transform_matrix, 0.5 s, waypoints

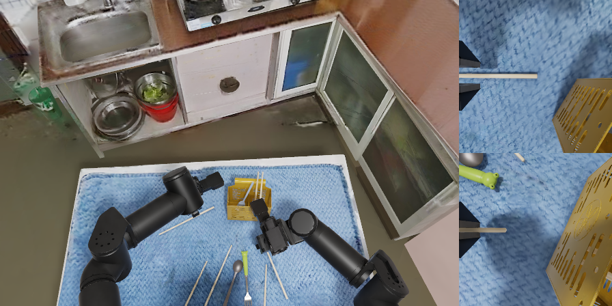R 406 -92 59, 10 6 -99, 40 -92 -1, 5. L 525 165 67, 3 -5 -100, -87 -50 0, 19. Camera 67 10 1285, 50 2 -87, 3 -100 -1
right matrix: 0.911 0.402 0.098 0.406 0.398 -0.916 0.058 -0.092 0.113 -0.014 -0.994 0.059; gripper: 0.005
left matrix: 0.498 -0.867 0.026 0.525 -0.865 -0.499 -0.047 0.165 0.054 0.001 -0.999 0.067; gripper: 0.019

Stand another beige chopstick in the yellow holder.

right matrix: 0.717 0.429 0.549 0.488 0.283 -0.900 0.332 -0.082 0.637 -0.083 -0.767 0.198; gripper: 0.000
left matrix: 0.499 -0.866 0.026 0.524 -0.865 -0.500 -0.047 0.165 0.053 0.001 -0.999 0.067
